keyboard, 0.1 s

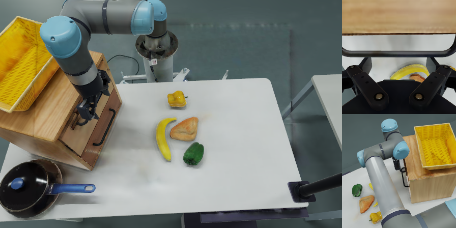R -232 620 361, 0 100 0, 27 0 96, 88. Camera 887, -1 88 47, 100 1 0

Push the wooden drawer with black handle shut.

-
